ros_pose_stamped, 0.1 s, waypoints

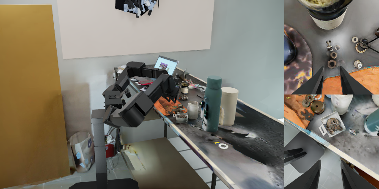R 456 -279 171, 32 30 -90, 69 -72 0, 36. L 599 298 35, 44 0 -90, 1 -100 0, 29. Base. Camera 79 -1732 756, 12 93 -34, 99 -13 0
right_pose: {position: {x: 0.4556, y: -0.2789, z: 0.1714}, orientation: {x: -0.903, y: -0.364, z: -0.211, w: 0.083}}
right_gripper: {position: 0.0365}
left_pose: {position: {x: 0.5991, y: 0.2976, z: 0.0350}, orientation: {x: -0.975, y: -0.004, z: -0.224, w: 0.001}}
left_gripper: {position: 0.0287}
base: {forward: 0.0000, left: 0.0000, turn_left: 0.000}

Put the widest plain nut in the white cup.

right_pose: {position: {x: 0.4544, y: -0.2802, z: 0.1706}, orientation: {x: -0.904, y: -0.363, z: -0.211, w: 0.084}}
right_gripper: {position: 0.0361}
left_pose: {position: {x: 0.5991, y: 0.2974, z: 0.0352}, orientation: {x: -0.975, y: -0.004, z: -0.224, w: 0.001}}
left_gripper: {position: 0.0292}
